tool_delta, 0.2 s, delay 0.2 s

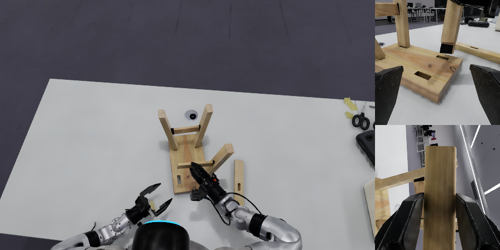R 18 865 331, -66 -7 75, 16 -99 5, 28. L -80 950 270, 78 0 62, 62 -4 -78, 63. Camera 1043, 0 87 49, 100 0 0

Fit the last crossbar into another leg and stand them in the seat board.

R500484497501500498472 L500500500500500500501
